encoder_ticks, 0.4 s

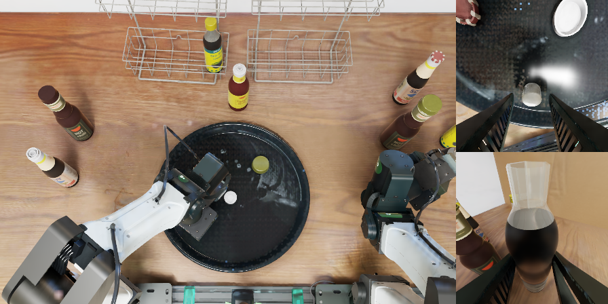R joints -1 74 15 29 58 23, 261 -400 144, 44 -86 -26, -89 -46 5, 51. L joints -39 89 41 -42 0 -1, 175 114 29, -1 1 -100, -61 -80 0, 54. Camera 28 30 896, 34 1 -94, 0 -100 0
2032,2886,2215,2381,2703,2309,51,1605,3056,2510,1564,2052,2042,54

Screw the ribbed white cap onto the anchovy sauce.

2031,2879,2245,2390,2717,2304,9,1605,3056,2510,1569,2052,2041,55
